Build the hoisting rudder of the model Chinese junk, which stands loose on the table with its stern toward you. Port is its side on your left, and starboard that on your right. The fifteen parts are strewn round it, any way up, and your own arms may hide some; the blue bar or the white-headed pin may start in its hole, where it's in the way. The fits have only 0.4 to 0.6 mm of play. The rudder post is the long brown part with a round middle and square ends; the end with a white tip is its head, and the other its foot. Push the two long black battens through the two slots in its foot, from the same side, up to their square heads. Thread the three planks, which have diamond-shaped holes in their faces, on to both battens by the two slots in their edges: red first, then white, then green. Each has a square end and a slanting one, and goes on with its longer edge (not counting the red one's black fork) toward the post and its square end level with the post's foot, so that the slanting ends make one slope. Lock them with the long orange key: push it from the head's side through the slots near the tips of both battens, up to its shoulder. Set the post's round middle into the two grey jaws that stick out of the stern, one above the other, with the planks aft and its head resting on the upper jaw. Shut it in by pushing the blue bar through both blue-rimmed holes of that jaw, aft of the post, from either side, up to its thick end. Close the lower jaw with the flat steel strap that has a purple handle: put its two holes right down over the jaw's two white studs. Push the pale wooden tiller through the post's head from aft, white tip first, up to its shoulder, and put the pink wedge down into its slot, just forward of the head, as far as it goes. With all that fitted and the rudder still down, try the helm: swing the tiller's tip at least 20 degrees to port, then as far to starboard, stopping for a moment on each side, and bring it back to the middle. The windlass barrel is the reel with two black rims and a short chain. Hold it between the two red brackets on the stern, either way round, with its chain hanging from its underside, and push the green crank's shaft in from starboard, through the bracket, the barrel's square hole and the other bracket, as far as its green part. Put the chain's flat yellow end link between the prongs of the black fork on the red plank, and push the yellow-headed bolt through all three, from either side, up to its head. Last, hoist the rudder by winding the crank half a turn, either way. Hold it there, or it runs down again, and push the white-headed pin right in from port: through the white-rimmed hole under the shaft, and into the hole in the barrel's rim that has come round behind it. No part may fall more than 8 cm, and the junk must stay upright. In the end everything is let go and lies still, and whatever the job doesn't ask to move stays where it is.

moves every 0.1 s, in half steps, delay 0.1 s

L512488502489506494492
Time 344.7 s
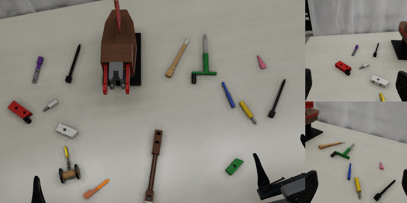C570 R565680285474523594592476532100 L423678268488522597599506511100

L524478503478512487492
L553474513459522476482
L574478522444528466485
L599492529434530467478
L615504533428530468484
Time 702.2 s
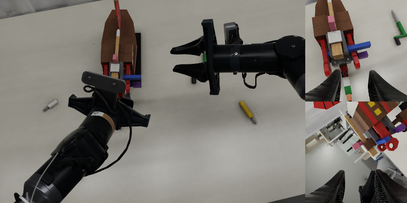C570 R512662329408536516523582448036 L477673317512570570598502481032

R549482464587480479500 L473502533503464496500
R545486462588480477500 L483504522502480498500
R545488464588480477500 L490502511502490500500
R543492465586480475500 L494500503
R541496467586480473500 L494500501
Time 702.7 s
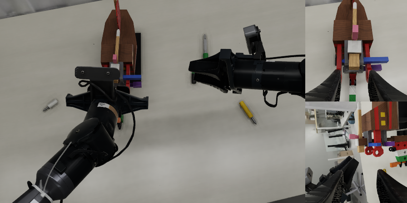C570 R521661321410537524540592506039 L475673321504569573600500495032

R533500466585480471500 L496500499
R531504468585480469500 L496500499
R522506473578482472500 L496500499
R515508476572484473500
R502510486555488479500
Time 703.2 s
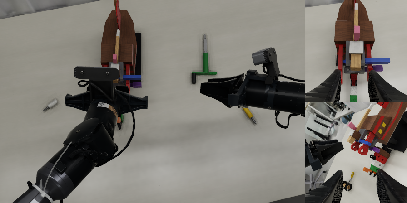C570 R526664313413539531550565557039 L474673321503569573600501496032

R490508497540494485500
R490500503523498493500
R494492503512500498500
R498488502508500501500
R500488502
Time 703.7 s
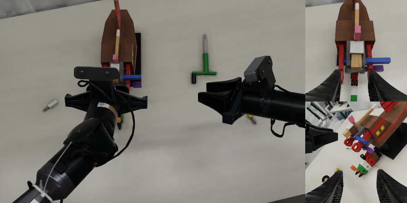C570 R525666312415540534552552568039 L474673321502569573600501496032

R500486502
R500488502
R500490502
R500492502
R500494502
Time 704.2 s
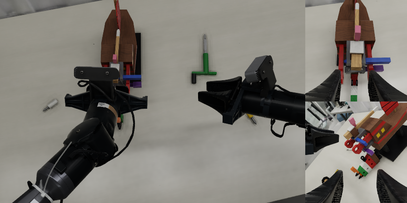C570 R525665312415539535551551569039 L474673321502569573600501496032

R500496502
R502498502
hold
L501510508
L502518516
L502516516
L504514519
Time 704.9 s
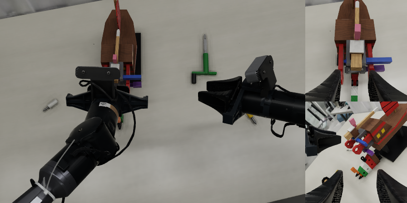C570 R525665312415539535551551569039 L474676322502569572600502496032

L503512521
L503512521
L502508516
L500508514
L500508516
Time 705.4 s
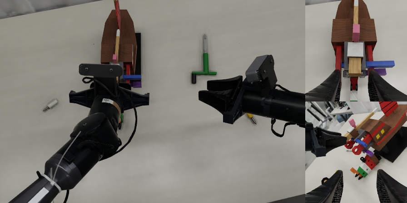C570 R525665313415539535552551569039 L475678324502569572600502496032

L500510518
L502510518
L502506514
L501502508
L499500506
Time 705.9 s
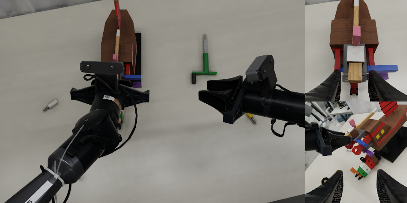C570 R525665313415539535552551569039 L475680327502569572600502496032

L499500506
L499500504
L499500504
hold
hold
hold
